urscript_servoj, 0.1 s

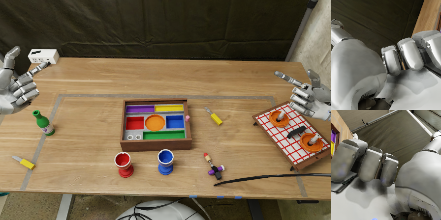R joints -70 -66 20 -82 87 -36 50, 508 -376 389, 5 84 54, -61 -41 69, 92, tips -76 -113 227, -77 -224 226, -31 -147 129, -10 -149 125, 9 -156 117. L joints 80 59 -41 -114 -131 45 28, 525 339 442, 53 -75 40, 45 -15 -88, 95, tips -64 111 217, -67 226 217, -20 150 122, 1 151 118, 20 157 110. Camera 26 -13 889, 59 0 -80, -1 -100 0
servoj([-1.2154, -1.1450, 0.3422, -1.4294, 1.5244, -0.6278, 0.8785]) # right
rq_move(9) # right
set_thumb([-0.076, -0.113, 0.227]) # right
set_index([-0.077, -0.224, 0.226]) # right
set_middle([-0.031, -0.147, 0.129]) # right
set_ring([-0.010, -0.149, 0.125]) # right
set_little([0.009, -0.156, 0.117]) # right
servoj([1.4011, 1.0267, -0.7186, -1.9946, -2.2922, 0.7809, 0.4952]) # left
rq_move(0) # left
set_thumb([-0.064, 0.111, 0.217]) # left
set_index([-0.067, 0.226, 0.217]) # left
set_middle([-0.020, 0.150, 0.122]) # left
set_ring([0.001, 0.151, 0.118]) # left
set_little([0.020, 0.157, 0.110]) # left

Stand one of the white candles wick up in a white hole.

servoj([-1.1910, -1.1775, 0.3032, -1.3829, 1.4013, -0.5240, 0.9215]) # right
rq_move(40) # right
set_thumb([-0.074, -0.117, 0.228]) # right
set_index([-0.075, -0.219, 0.227]) # right
